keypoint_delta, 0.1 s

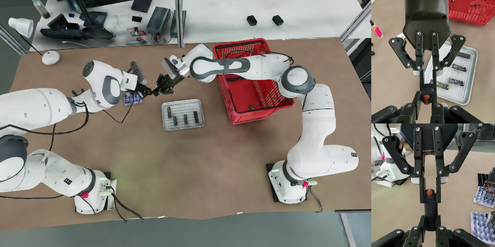R -171 933 599, -77 50 -39, -45 0 89, 19. L -201 901 584, 49 84 24, 45 -1 -89, 20. Camera 1166, -1 91 41, 100 1 0

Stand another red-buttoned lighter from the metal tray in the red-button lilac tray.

R502499501506500486491500517 L497500499490501518507501483
